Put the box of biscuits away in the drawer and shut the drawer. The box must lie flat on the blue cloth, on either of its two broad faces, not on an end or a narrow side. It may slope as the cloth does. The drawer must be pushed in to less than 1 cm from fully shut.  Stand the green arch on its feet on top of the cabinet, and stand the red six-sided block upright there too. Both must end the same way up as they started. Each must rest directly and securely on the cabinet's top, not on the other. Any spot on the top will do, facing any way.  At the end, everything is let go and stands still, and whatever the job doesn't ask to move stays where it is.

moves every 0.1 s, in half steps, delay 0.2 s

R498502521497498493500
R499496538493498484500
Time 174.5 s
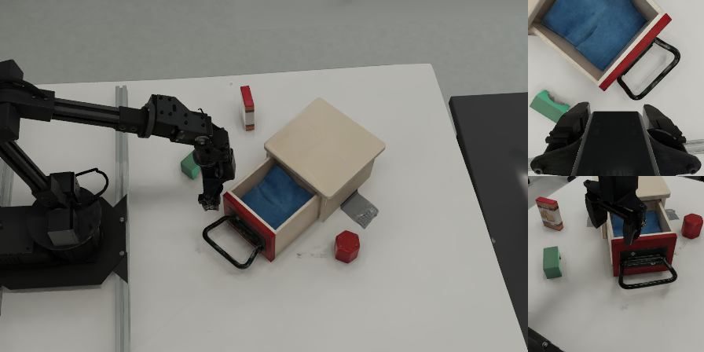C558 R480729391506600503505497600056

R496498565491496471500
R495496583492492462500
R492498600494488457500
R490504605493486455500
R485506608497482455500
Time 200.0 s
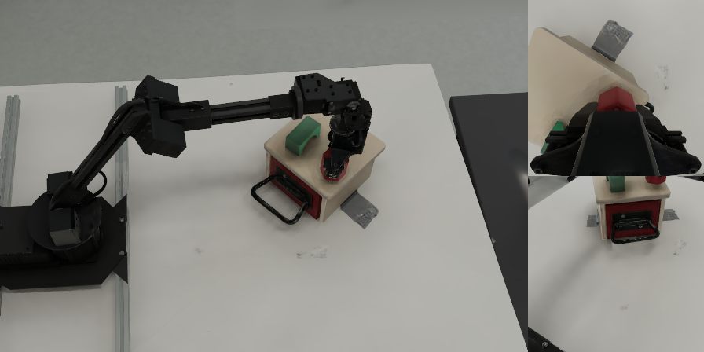C558 R528729403498600499519501598038

R496516506500500500490
R496508506498500501518
R496502506497500499518
R497500508499500498516
R499494507
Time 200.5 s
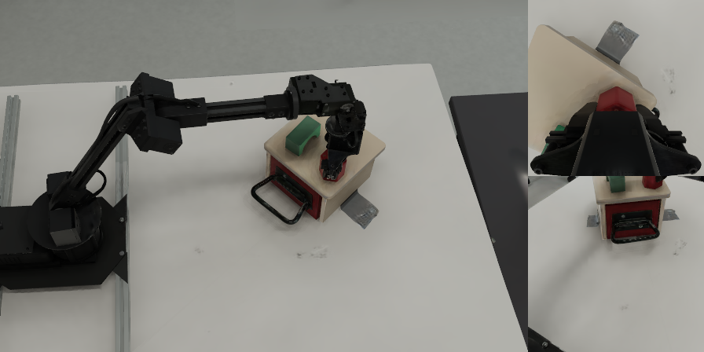C558 R527731404499600500519500598053

R499492507
R499492507
R499492507
R499494507
R499496503
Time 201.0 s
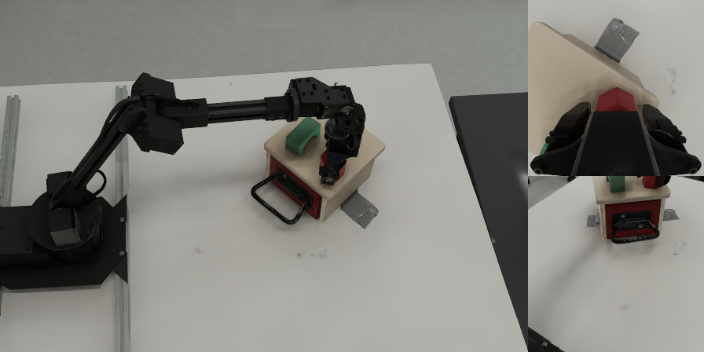C558 R527732404499600500519501598055

hold
hold
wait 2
R502468499
R504436498500500496500
R491418495
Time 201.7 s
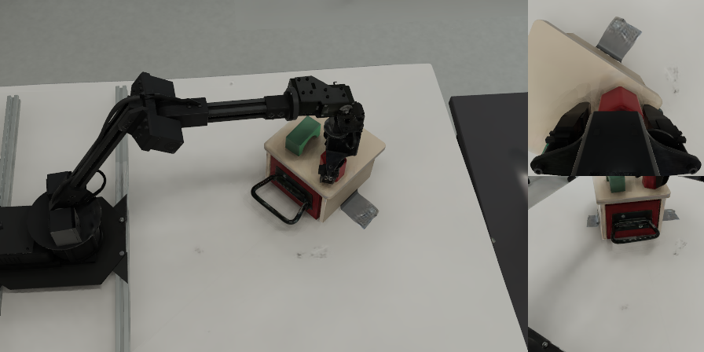C558 R527731405498600499519501598055

R482408493498500495500
R467428491
R456454489501500497500
R457472491
R471484493
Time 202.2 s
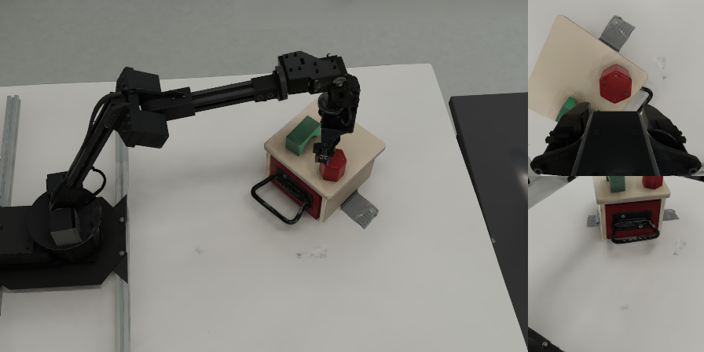C558 R521715404500600500519500598055

R487490495
R495492498
R499494498
R499496498
R499494498
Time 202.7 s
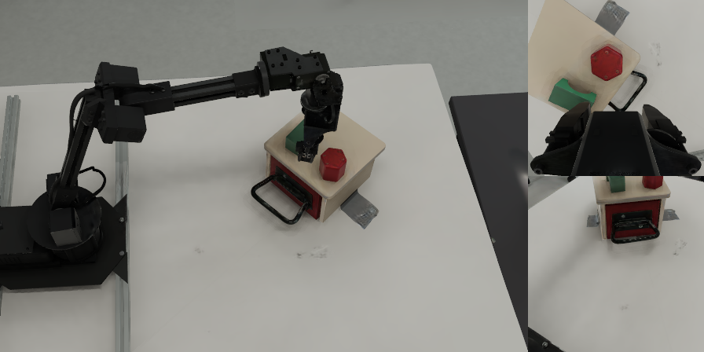C558 R517714403500600500519501598055

R499494498
R501496497
hold
hold
hold
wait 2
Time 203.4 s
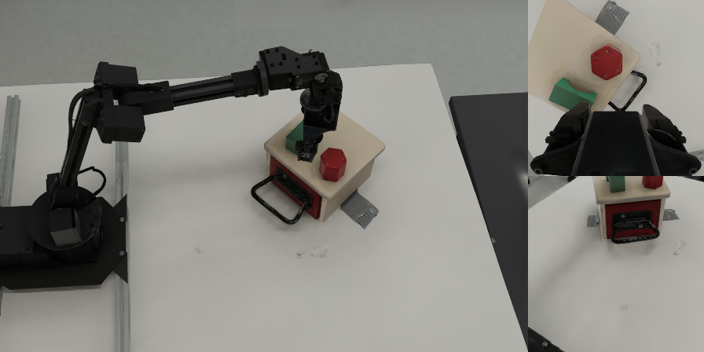C558 R517714403500600500519500598055

hold
hold
hold
hold
hold
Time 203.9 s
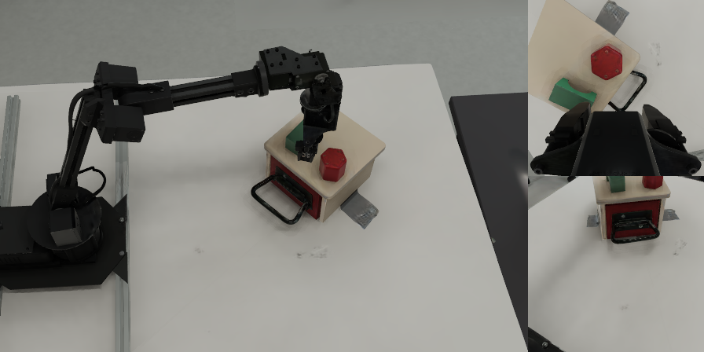C558 R517714403500600500519500598055

hold
hold
hold
hold
hold
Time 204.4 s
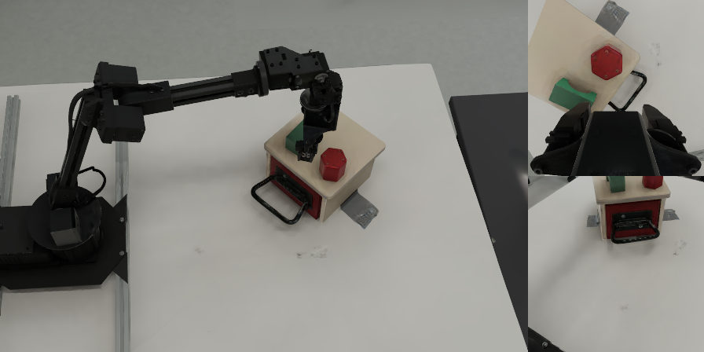C558 R517714403500600500519500598055

done
